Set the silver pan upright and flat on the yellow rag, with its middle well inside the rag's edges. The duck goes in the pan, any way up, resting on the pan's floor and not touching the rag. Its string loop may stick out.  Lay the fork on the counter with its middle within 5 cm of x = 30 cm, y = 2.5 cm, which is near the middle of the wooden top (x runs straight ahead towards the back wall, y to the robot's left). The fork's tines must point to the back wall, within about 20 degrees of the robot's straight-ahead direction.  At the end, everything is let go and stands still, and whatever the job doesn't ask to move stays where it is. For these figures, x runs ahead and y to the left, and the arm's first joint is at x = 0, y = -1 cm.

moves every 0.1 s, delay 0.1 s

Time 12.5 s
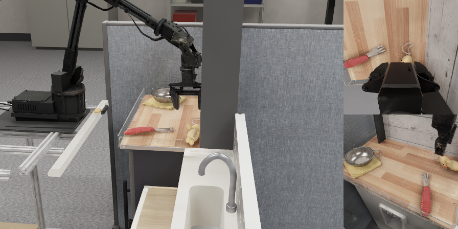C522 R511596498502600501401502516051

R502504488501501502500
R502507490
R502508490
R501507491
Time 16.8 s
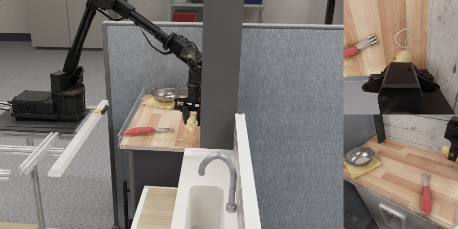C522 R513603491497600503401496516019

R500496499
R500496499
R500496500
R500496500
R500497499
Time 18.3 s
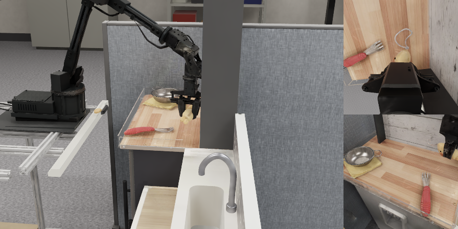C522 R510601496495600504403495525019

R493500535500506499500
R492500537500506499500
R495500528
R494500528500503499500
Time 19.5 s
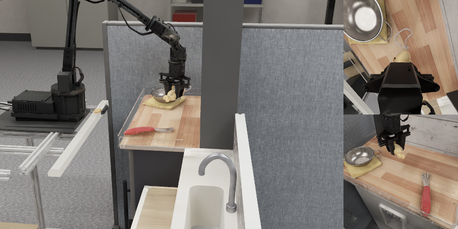C522 R501600532497600503414495551019

R492501533500506499500
R490500538500505499500
R492501528
R493501527499502499500
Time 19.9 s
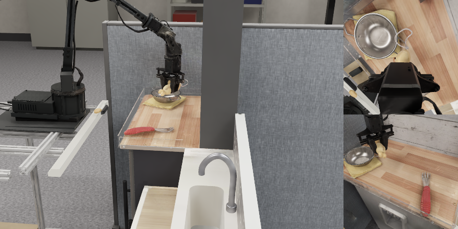C522 R497600545497600504419495559019

R492501531499506499500
R490502537500505499500
R493501527
R495510520500500499500
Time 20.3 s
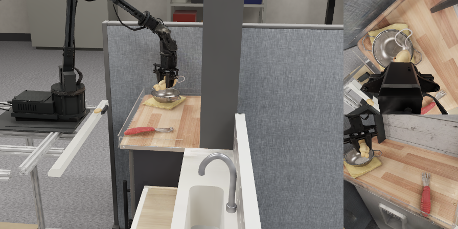C522 R494600557497600503426496567019

R496517516500502500500
R496517515499501500500
R496516509
R497515504
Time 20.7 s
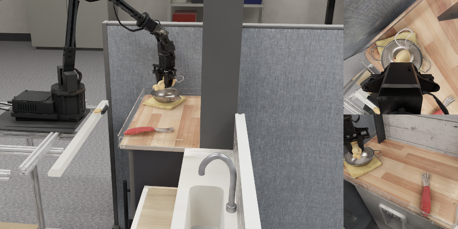C522 R493603563500600504428497569019

R498516500
R498516500
R498514500
R499513500
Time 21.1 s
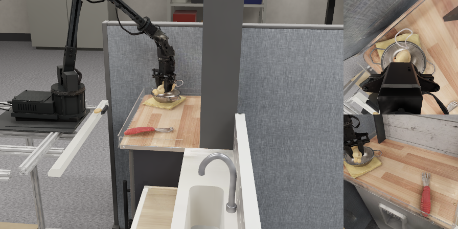C522 R493607563500600504428497569019

R498513500
R497513499
R497512499
R498509500499499501522
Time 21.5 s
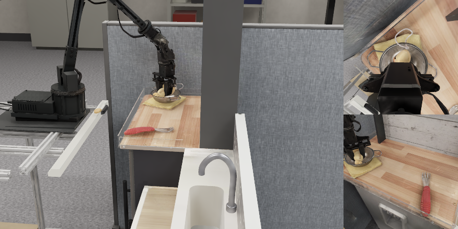C522 R493609564500600504428497569019

R498507500499499501522
R498505500500499500513
R498505500
R498505500
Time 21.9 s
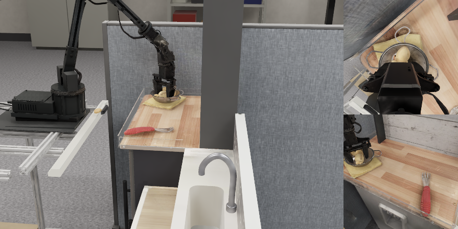C522 R493610563500600504428497569040

R498504500
R498504500
R499503500
hold
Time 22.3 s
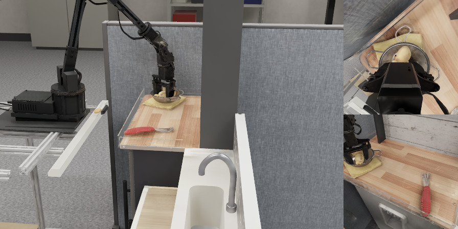C522 R493611563500600504427497569040

hold
hold
R500484500
R500467500
R498460488500504500500
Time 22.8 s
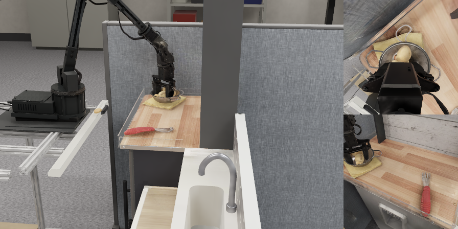C522 R492610563498600503427497569040

R499457478501507498500
R496473469501508498500
R495488462500511498500
R493496461500511499500
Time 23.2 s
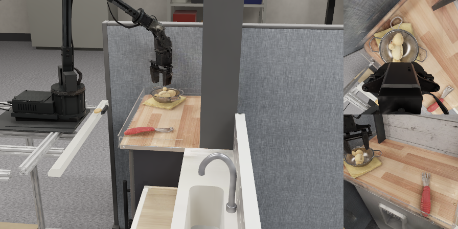C522 R490598556499600504433497574040

R493496462500510499500
R493495461500511499500
R493495462500511499500
R493496462500511499500
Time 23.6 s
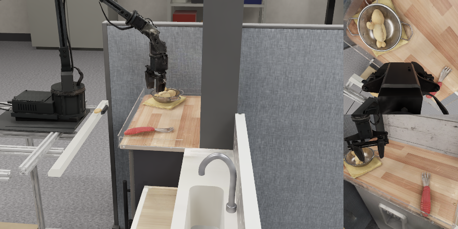C522 R486598541498600503443496582040

R493496462500511498500
R493497462501512498500
R493497462501512498500
R492497461500512499500
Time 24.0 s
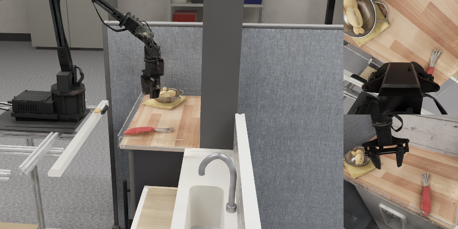C522 R483598527498600502453497588040

R492497463500512499500
R492498463500512498500
R492500466501512499500
R494500470501511499500
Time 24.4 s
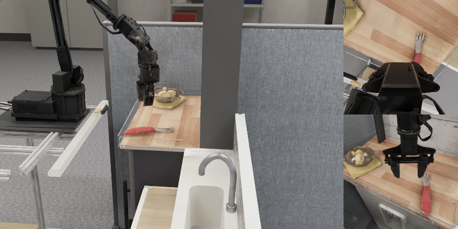C522 R480598513499600503465497594040

R495500476500509499500
R497505484500506499500
R499510491
R499510494
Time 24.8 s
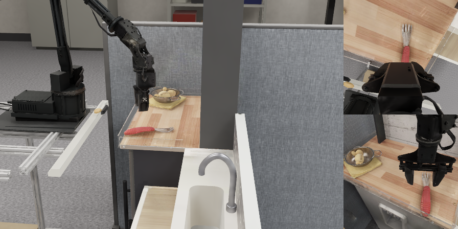C522 R479599506501600502473498596040

R498508496
R498508497
R498508496
R498508496
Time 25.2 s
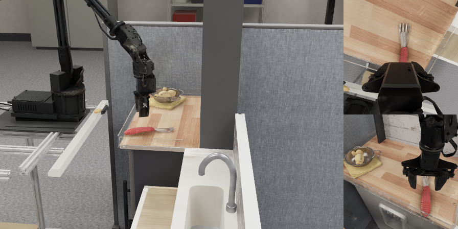C522 R479602504501600502473498596040

R498507496501503500500
R498504498
R499502498
hold
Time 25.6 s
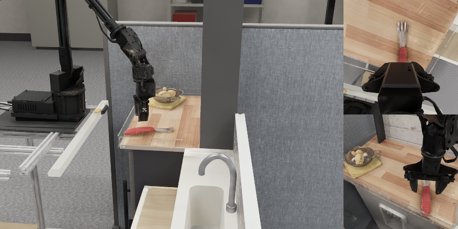C522 R479605503501600502474498597040

hold
hold
hold
hold
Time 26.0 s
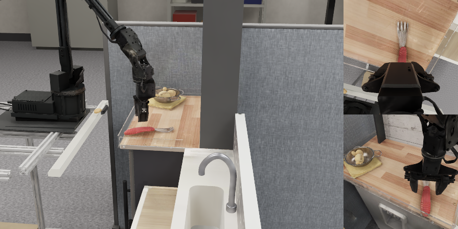C522 R479605503501600503475497597040

hold
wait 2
R500509500
R500518500
R497524501
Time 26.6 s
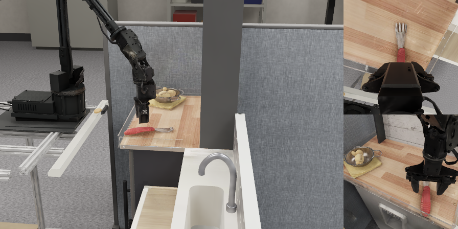C522 R479607503502600502476498597040

R497524501
R497515501501500501460
R498506501500500501460
R499501501500500501475
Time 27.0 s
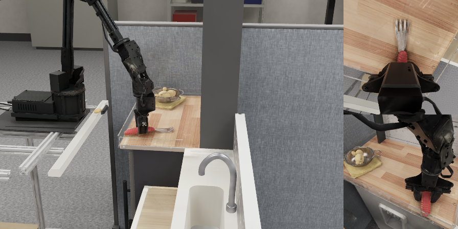C522 R479614503502600503475497597023

R499500501500500500479
R499500501500500500479
R499501501500500501479
R500490500
R500480501
R501475500
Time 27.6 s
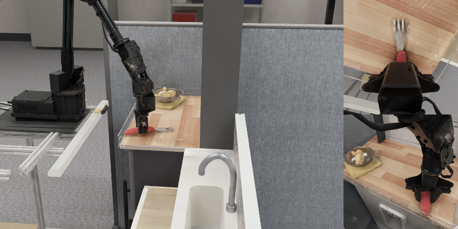C522 R479613503501600503475497597021

R501471499
R501481499
R501491499
R501495498
